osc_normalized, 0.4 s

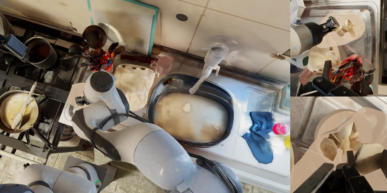R 327 283 322, -7 28 -96, -51 81 27, 35. L 332 434 694, -10 -23 -97, 0 97 -24, 88. Camera 186 -1 1368, 22 7 -97, 30 -95 0

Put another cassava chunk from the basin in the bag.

[-0.015, 0.062, -0.198, 0.005, 0.004, -0.002, 1.00, 0.000, 0.000, 0.000, 0.000, 0.000, 0.000, -1.00]
